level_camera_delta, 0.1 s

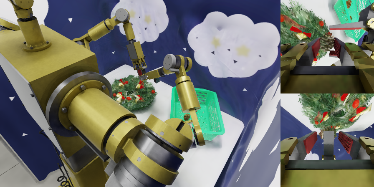R 26 617 875, -48 62 62, -80 -1 -60, 56. L 15 625 886, 29 87 -41, 52 -50 -70, 34. Camera 813, 0 65 76, 100 0 0

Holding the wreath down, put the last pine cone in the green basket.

R492509509500500499502 L499499502501500500489
